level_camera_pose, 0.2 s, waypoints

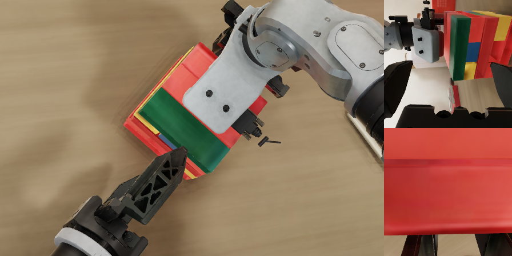R 249 665 185, 4 100 6, -77 -1 64, 27. L 155 606 64, 63 21 75, -13 98 -16, 82. Camera 703, 29 94 16, 96 -29 0
R562666296504600506423499564027 L539652266563521575487598484082

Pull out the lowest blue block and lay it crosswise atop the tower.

R563666297506600507423501563024
